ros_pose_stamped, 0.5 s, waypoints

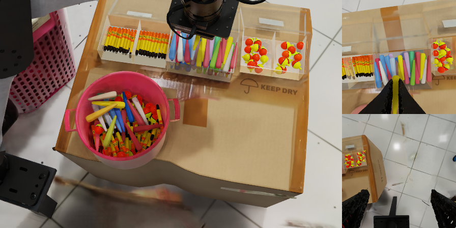R 273 -362 299, 45 -2 -89, -3 -100 1, 94. L 335 23 105, 31 5 -95, 2 -100 -5, 10. Camera -92 -57 720, 38 12 -92, 30 -95 0
right_pose: {position: {x: 0.2728, y: -0.3617, z: 0.2985}, orientation: {x: 0.973, y: -0.016, z: 0.231, w: 0.007}}
right_gripper: {position: 0.0940}
left_pose: {position: {x: 0.3349, y: 0.0233, z: 0.1047}, orientation: {x: -0.987, y: -0.006, z: -0.157, w: 0.026}}
left_gripper: {position: 0.0099}

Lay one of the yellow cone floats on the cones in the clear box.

right_pose: {position: {x: 0.2728, y: -0.3617, z: 0.2987}, orientation: {x: 0.973, y: -0.016, z: 0.231, w: 0.007}}
left_pose: {position: {x: 0.3520, y: 0.0199, z: 0.0644}, orientation: {x: -0.983, y: -0.048, z: -0.178, w: 0.020}}
left_gripper: {position: 0.0067}
